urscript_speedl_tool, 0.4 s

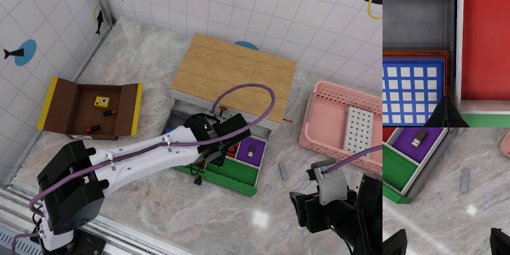R 261 573 75, -12 85 51, 98 1 22, 66. L 45 688 211, 7 97 24, 94 1 -34, 0. Camera 753, 0 92 38, 100 0 0

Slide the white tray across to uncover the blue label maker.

speedl(in_tool([-0.001, 0.001, 0.000, -0.01, 0.00, 0.00]), a=5) # right
rq_move(75) # right
speedl(in_tool([0.035, -0.017, -0.122, -0.03, 0.01, 0.11]), a=5) # left
rq_move(219) # left
